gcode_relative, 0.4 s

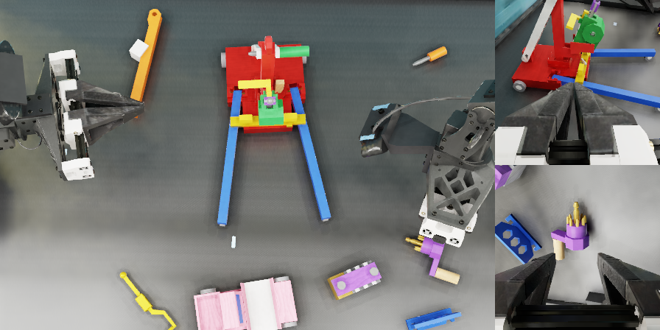R -16 -244 62, -44 -2 -90, 83 -39 -40, 38. L 106 146 129, 23 -96 -16, -97 -24 2, 0. Camera -149 -10 780, 27 2 -96, 3 -100 -1

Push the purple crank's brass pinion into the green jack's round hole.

T1 G91 G1 X-8.8 Y-1.2 Z-17.1 A-0.8 B-0.4 C1.4 S37.7
